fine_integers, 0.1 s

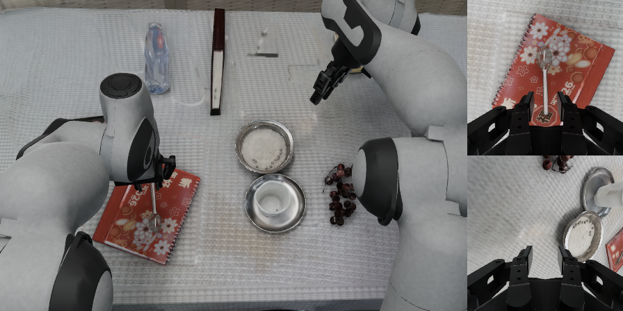R 613 -192 102, -38 38 -84, -59 60 54, 33. L 399 189 104, -21 -1 -98, -11 99 1, 30. Camera 19 5 1285, 35 0 -94, 1 -100 0
61316,-19177,10210,10727,-26143,-7577,3348,39860,18862,10357,1589,-29257,48,3036

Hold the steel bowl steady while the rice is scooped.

61316,-19176,10211,10730,-26148,-7581,3361,38913,18594,10948,1635,-29219,233,3049
